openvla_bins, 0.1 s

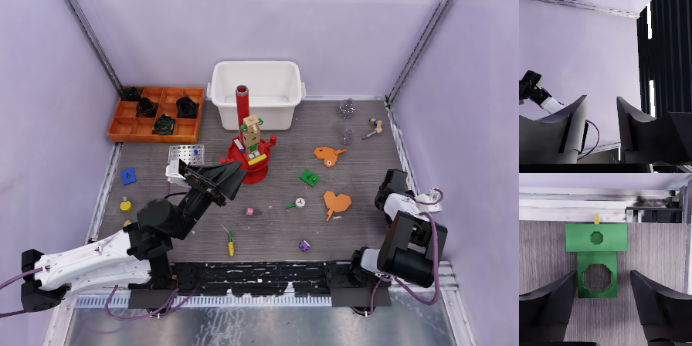R 478 162 991, 73 35 59, 2 85 -53, 71. L -50 -9 657, 57 -79 21, -30 -44 -85, 38. Camera 968, 0 -49 -87

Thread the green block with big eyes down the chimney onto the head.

128 128 128 129 128 128 207 128 128 128 128 128 128 113
